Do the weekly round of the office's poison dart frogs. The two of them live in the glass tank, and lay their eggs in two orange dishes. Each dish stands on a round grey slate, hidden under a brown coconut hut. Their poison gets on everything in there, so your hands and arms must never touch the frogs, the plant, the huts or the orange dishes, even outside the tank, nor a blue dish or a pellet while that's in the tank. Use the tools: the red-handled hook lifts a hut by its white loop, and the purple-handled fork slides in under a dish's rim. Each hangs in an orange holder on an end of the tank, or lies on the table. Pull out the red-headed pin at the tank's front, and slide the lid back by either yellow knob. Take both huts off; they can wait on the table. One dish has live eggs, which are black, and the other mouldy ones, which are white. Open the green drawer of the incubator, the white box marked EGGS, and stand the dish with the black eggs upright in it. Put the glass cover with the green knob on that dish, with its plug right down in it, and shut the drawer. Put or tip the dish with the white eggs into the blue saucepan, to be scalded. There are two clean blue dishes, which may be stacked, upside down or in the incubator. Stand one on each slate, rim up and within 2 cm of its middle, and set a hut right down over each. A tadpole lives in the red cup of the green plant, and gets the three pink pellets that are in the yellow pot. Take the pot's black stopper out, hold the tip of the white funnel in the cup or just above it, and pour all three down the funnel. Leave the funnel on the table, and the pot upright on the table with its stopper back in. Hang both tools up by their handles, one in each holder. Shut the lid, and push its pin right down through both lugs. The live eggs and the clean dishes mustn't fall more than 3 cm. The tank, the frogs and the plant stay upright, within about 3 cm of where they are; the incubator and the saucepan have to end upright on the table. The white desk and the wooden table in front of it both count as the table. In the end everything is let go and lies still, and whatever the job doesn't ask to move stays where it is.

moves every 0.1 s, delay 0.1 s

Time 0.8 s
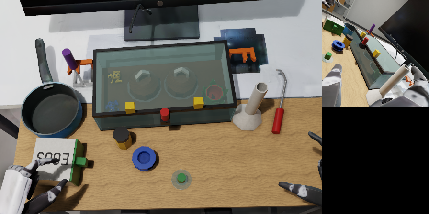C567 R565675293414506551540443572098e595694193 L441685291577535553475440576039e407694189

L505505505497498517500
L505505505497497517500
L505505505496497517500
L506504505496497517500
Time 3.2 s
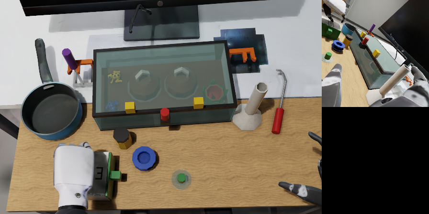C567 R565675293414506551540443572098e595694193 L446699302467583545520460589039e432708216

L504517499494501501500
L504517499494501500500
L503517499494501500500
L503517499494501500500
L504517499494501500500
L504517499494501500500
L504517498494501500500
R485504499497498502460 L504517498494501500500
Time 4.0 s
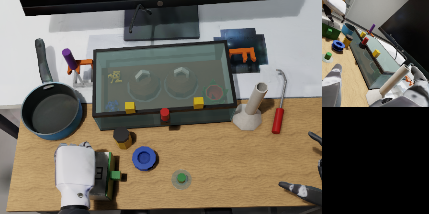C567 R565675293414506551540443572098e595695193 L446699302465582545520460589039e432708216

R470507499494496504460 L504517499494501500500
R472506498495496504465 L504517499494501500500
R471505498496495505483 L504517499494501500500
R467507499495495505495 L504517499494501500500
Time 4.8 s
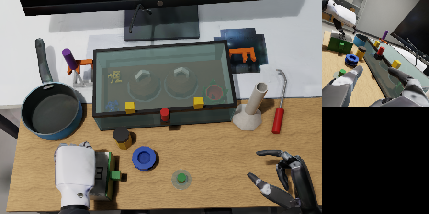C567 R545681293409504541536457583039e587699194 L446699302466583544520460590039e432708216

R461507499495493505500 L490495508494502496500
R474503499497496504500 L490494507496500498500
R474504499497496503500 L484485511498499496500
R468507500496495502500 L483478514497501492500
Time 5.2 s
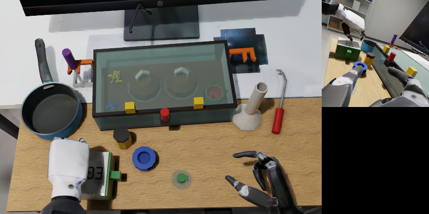C567 R533683292406501535532464588039e582702196 L444698304473589537519467592039e428706222

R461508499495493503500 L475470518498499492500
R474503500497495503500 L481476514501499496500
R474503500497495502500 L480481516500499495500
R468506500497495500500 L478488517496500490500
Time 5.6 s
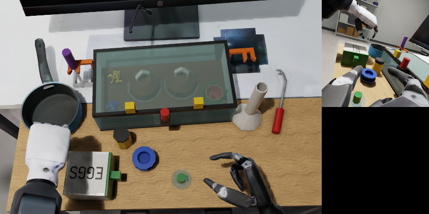C567 R522685292404500528527469591039e576704199 L438690309482592535517468593039e420700232

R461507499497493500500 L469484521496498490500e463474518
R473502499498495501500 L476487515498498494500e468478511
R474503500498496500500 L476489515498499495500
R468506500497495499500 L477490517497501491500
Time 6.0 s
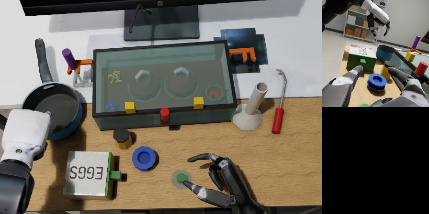C567 R511688291402502521520473594039e571706202 L430687315494595529513472595039e410693237

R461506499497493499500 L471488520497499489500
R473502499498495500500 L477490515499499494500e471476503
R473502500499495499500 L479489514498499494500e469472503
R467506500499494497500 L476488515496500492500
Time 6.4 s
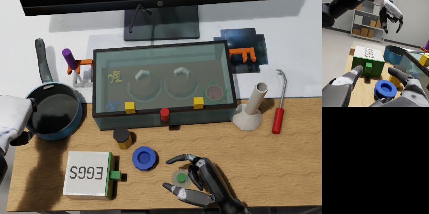C567 R499691291401505514513476596039e566707206 L423684321508596526510473596039e402686240

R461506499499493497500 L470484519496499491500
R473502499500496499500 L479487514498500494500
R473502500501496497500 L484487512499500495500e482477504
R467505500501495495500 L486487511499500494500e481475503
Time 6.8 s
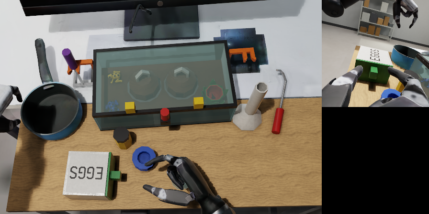C567 R488693290401509508505476597039e561708210 L415680326518596521508477597039e395678243

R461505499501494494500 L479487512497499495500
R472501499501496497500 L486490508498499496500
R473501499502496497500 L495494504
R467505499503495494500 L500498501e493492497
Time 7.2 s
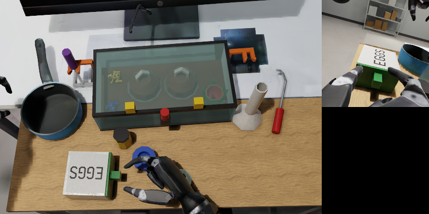C567 R476696290401516502498475597039e555709215 L410676329524595519506480598039e390671244

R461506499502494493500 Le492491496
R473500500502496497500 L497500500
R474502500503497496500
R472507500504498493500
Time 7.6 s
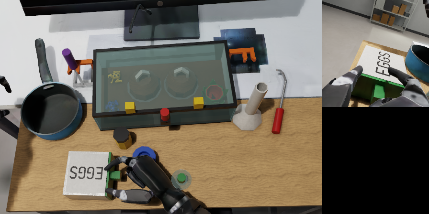C567 R465699290403524497490473596039e550708220 L410676329524595519506480598039e389669244

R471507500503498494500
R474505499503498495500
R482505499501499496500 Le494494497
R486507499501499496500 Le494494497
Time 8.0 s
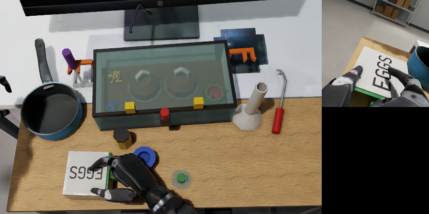C567 R456700290405532497486468594039e545707224 L411676330525595519506479598039e388669243

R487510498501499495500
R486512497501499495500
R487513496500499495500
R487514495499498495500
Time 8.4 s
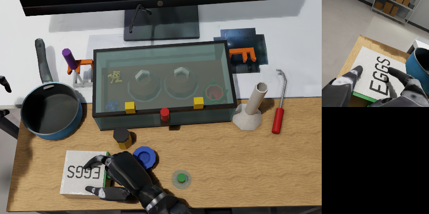C567 R453700291406534499487465593039e543707226 L410676329524595518506480598039e387668243

R487515495499498494500
R488517494498498494500
R489517494498498495500
R492517494497498495500
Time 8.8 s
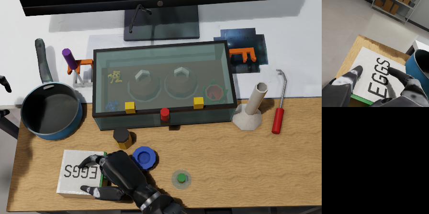C567 R451700292407536500486462592039e541706227 L410676330525595519506479598039e387667243

R494518494497498495500
R495518494496498496500
R495517493496498496500
R496518493496499496500
R496518494496499496500e502500502
R496518494496498496500e503500502
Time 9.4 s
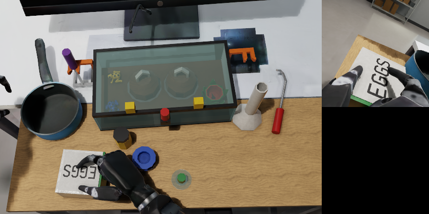C567 R450700292407536501486462591039e540706227 L410676330525595519506479598039e387667243

R496517493496497496500
R496517493496497496500
R496517493496498496500
R496517493496498496500
R505510492499499493500
R514503491501501489500
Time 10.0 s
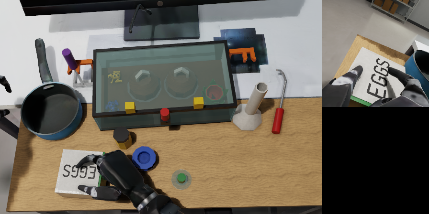C567 R449700292407537501486462591039e541706228 L410676330525595519506479598039e387667243

R525500491505504487500
R531498495507506488500e513505481
R522499497505504493500e503504480
R517503497503504495500
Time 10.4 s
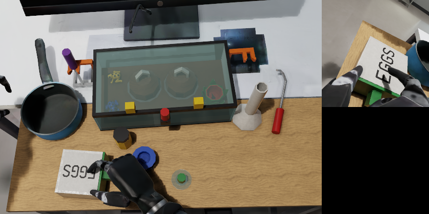C567 R458699289415552509483457589039e545707225 L410676330525595519506479598039e387667243

R516507497504503494500
R517508497504503493500e500502480
R514508498503503494500e494502477
R509506497500503498500
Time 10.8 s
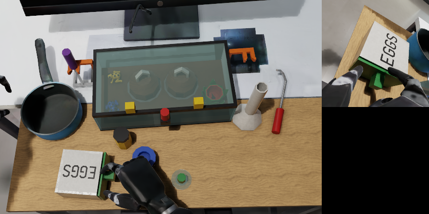C567 R465702289422560517483453587039e547708219 L410676330525595519506479598039e387667243

R506505497501502499500
R506506498
R506505499502501498500e494500486
R506506499502501497500e492500485
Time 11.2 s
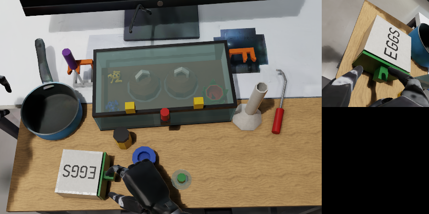C567 R467703288423560519484452586039e546708214 L410676330525595519506479598039e387667243

R505506499500502499500
R502504498
R501502499
hold
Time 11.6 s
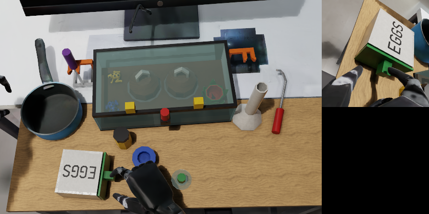C567 R469705288424562521484451586039e545708211 L410676330525595519506479598039e387667243

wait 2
R496504502
R491509504501500500500
R489513505
R489513505
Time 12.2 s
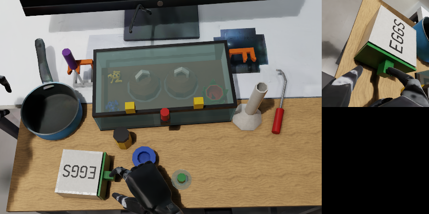C567 R467708289424561522484450585039e544708211 L410676330525595519506479598039e387667243

R493509503
R497508500
R499506499498499498469
R500506499499499498469
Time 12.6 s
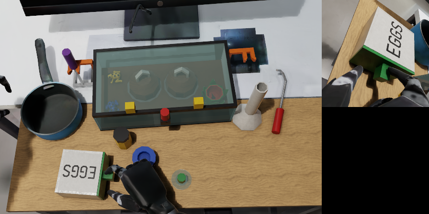C567 R465708290423559523485448584031e542708212 L410676330525595519506479598039e387667243

R500508498498499498488
R500511496497499498505
R500510496497499498500
R500510497498499498500
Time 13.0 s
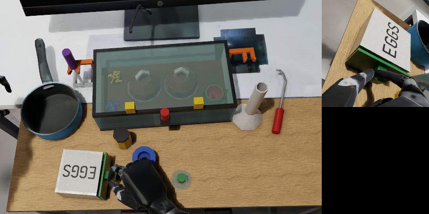C567 R465707291423559524486447584004e542708213 L410676330525595519506479598039e387667243

R500510497497499498500
R495510497497497502500
R491511498496495506500
R488511498496493508500
R486511498496492508500
R491511499497495503500
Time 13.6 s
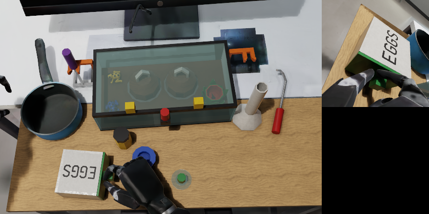C567 R461707291415549517487447584004e542708215 L410676330525595519506479598039e387667243

R495510499498498498500e504500508
R497510498498499497536e505500505
R498510498498499497536
R498510498497499498525
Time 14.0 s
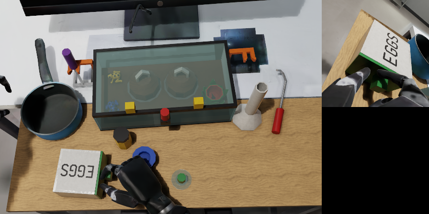C567 R460707291413547515486447584015e543708217 L410676330525595519506479598039e387667243

R498509498497499498516
R498508499498499498510
R499507499499500498505
R499506499499500498505
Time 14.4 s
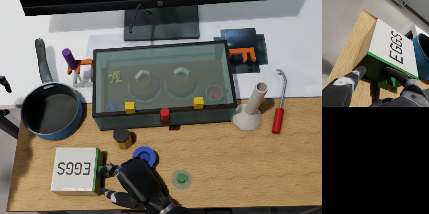C567 R460708290413548514486448584031e543708217 L410676330525595519506479598039e387667243

R499506500499500498505
R504500499
R510494498498500498500
R514487498
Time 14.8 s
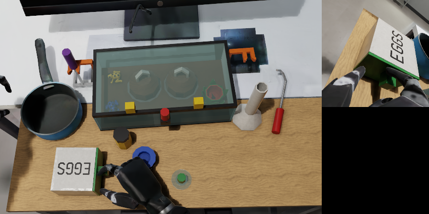C567 R461708290414549513484450585032e544708217 L410676330525595519506479598039e387667243

R514482499
R509486500e510500503
R504493500e507500504
R501497501
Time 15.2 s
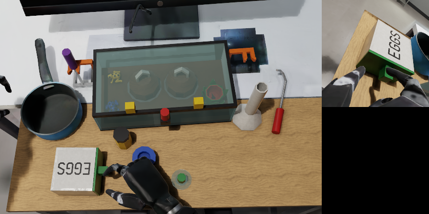C567 R465705289415551513484451586033e547708216 L410676330525595519506479598039e387667243

R501496502
R500495502
R500495502
R500497501
R500498500
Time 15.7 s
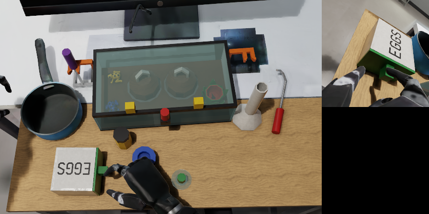C567 R465705289415551513484451586033e548708217 L410676330525595519506479598039e387667243

hold
hold
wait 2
L507502500504502503500
L514505501508503506500
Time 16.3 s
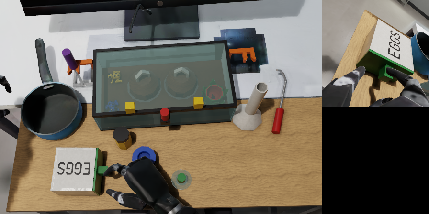C567 R465704289415550513484451586033e548708217 L411675330524595521507477597039e388668243

L526507502507504507500
L537511503505505506500
L542507505506506506500
R503491504499499498509 L543506505505506505500
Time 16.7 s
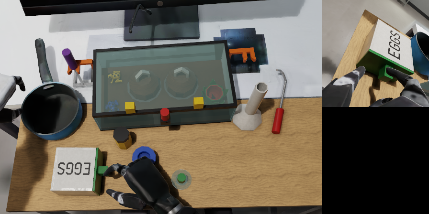C567 R465704289415550513484451586033e548708217 L419678331515595528513470594039e391672243

R505482507499497497509 L543505505504505504500
R506475509500497497506 L542506505504504504500e528520516
R509470512500496496500 L543506504503504504500e531522515
R510466513500495495500 L546507502503504502500
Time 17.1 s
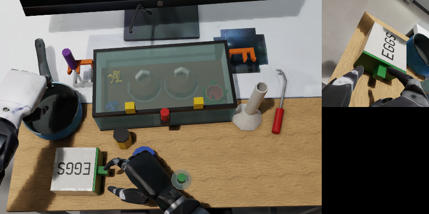C567 R467697291417555507478455587038e548708224 L435680334508594534521465591039e400678249

R512462516501495494500e491493531 L545506502504504503500
R513463518500495494500e488491534 L538508490504503504500
R513462520499495494500 L534510478505503505500
R512463519500494494500 L529511473505503505500e525529483
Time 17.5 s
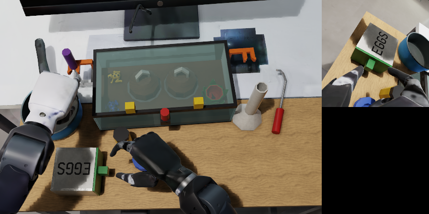C567 R472687296421562500469461587038e547705234 L447681332504591540526460588039e408684251

R515472522501493492500e497482543 L522513467503502504500e524531476
R518484524500492491500e500481539 L518512462503501502500
R518488525498493491500 L513510461504501502500
R518492524498493490500 L511511460503501502500
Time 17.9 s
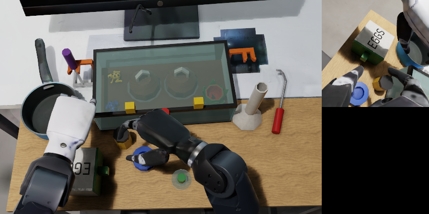C567 R478679303428569490457467584038e548699250 L455683321498588548530455584039e415694243

R521495526499493489500 L512512459501500501500e520524463
R521497526499493489500 L512512460501499500500e524525461
R523498527498493489500 L512516462499497499500
R523499527498492489500 L510521463496495499500
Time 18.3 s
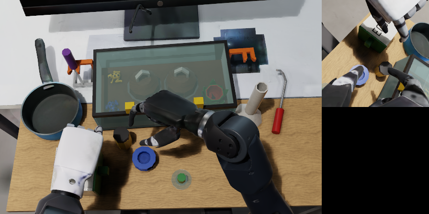C567 R485678311439576479444477580038e555690263 L458686306495585552530452582039e421701230

R522499526498493489500 L511522466495495499500
R521502524498494490500e528465529 L508524479493494500500e536515471
R518503521499494491500e528465525 L505525490492493501500e536512482
R521506522500496490500 L502522496492492500500
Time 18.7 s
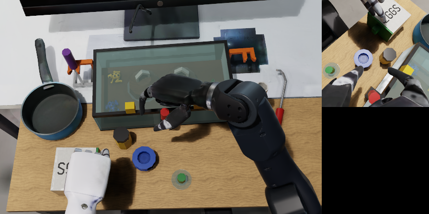C567 R491679318451582468433488573038e562680274 L461694297490588546524457587039e430707219

R517503518499497492500 L501518497493494501500
R509501511499497495500 L501511498496496501500
R506502507499497496500e514480510 L501509499497497501500e523504492
R506503506499497497500e516480509 L501509499496497501500e525504492
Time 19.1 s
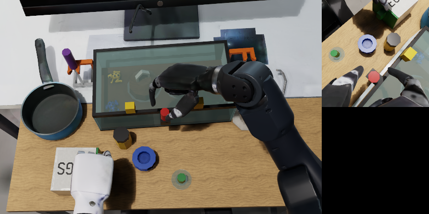C567 R496681323460584465429495570038e566672279 L461699296485591540519463591038e438709217

R512503510501499495500 L501509498496496499500
R510501510501499496500 L500508499497497500500
R506501507500498497500 L499509499497497501500
R505502506499498497500e506485507 L499509499497497501500e515502495
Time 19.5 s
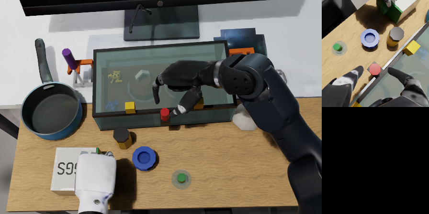C567 R499682327464586464427499568038e570665282 L461702296483592536515467593038e444710215

R504502504499498498500e508485506 L500507499497498500500e516501495
R505500505 L500504499
R504499503
hold
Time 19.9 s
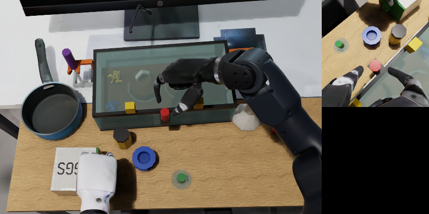C567 R500683327467586462426501567038e571662283 L461704296482593533514469594038e447710214

hold
L499502499
hold
hold
hold
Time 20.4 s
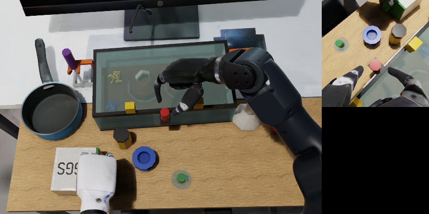C567 R500683327467586462426501567038e572662283 L461704296482593533514470594038e448710214

hold
L499506502
L497511503
L495516503
L495517503
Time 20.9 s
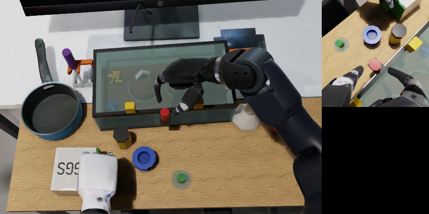C567 R500683327467586462425501567038e572662283 L461706297482593533514469594038e448710213

L496512501
L497505499e502500495
L498500500501499500469
L499500500501499500469
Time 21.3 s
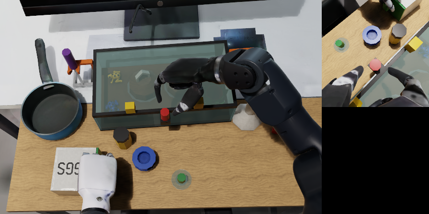C567 R500683327467586462425501567038e572662283 L460710297482593533514469594028e447710210

L500500499500500500493
L500500500500500500493
L499500500500500500493
L490499500
L480498500
